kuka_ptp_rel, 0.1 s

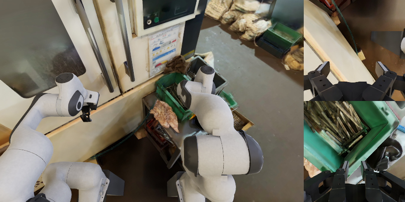R joints -50 -14 47 -140 11 133 -48, 477 -329 238, 6 -4 -100, -14 -99 3, 25. L joints -1 -41 1 -154 0 113 45, 331 304 314, 2 -1 -100, -100 0 -2, 85. Camera -84 -48 1138, 53 0 -85, 2 -100 1

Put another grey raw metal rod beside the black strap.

R: PTP_REL {A1 0.24, A2 3.61, A3 0.59, A4 1.66, A5 -3.84, A6 0.98, A7 0.96}
R: GRIP(25.0)
